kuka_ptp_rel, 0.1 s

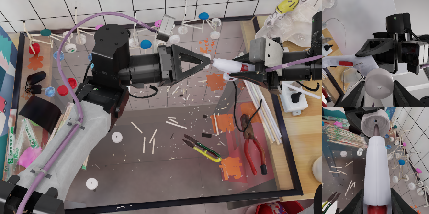R joints -13 99 90 -72 -64 -96, 362 -159 282, 27 86 -43, 95 -17 26, 24. L joints -22 98 70 19 63 -62, 359 -78 319, 7 -99 -7, -33 -9 94, 28. Camera 56 28 853, 38 -3 -93, -8 -100 0

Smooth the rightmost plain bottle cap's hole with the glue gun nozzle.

R: PTP_REL {A1 0.11, A2 -0.11, A3 -0.15, A4 0.27, A5 0.02, A6 0.27}
R: GRIP(9.3)
L: GRIP(22.3)
